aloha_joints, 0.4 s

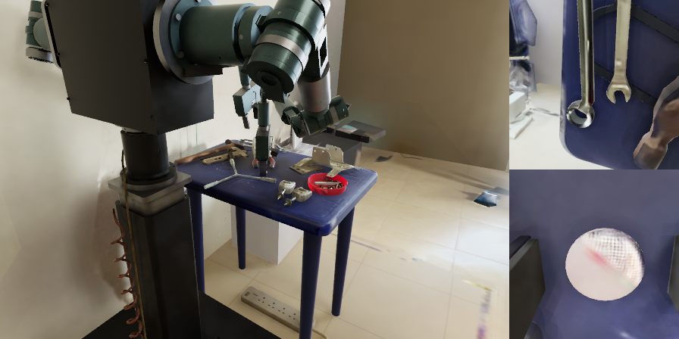R joints -44 103 46 -52 23 94 102, 478 -19 12, 1 0 -100, -86 -51 -1, 49. L joints 19 99 -33 -39 -38 85 43, 679 182 126, 27 4 -96, -96 -10 -28, 79. Camera -451 -650 488, 75 54 -39, 58 -81 0
[0.333, 1.732, -0.574, -0.687, -0.672, 1.487, 0.756, 0.99, -0.762, 1.797, 0.797, -0.906, 0.402, 1.639, 1.783, 0.61]

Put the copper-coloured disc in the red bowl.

[0.333, 1.732, -0.574, -0.687, -0.672, 1.487, 0.756, 1.00, -0.763, 1.799, 0.800, -0.903, 0.402, 1.641, 1.790, 0.00]
